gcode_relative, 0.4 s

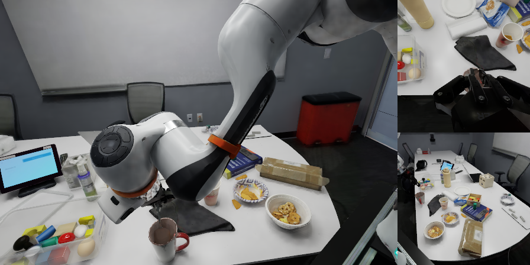R 464 476 209, 46 -26 -85, -51 -86 -2, 19. Camera 18 590 630, 77 -48 -42, -56 -83 -7

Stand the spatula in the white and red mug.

G91 G1 X-28.0 Y17.4 Z-1.4 A-6.1 B-9.8 C-0.4 S0.0
